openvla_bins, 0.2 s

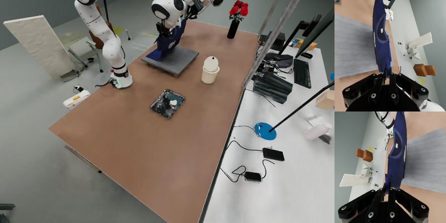R -52 -617 1072, -32 -4 95, 74 61 28, 11. L 181 -880 1260, -67 36 65, -58 -80 -15, 12. Camera 862, -2 -59 -81

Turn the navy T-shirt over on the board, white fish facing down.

143 144 133 128 129 129 0 142 144 133 129 126 126 1
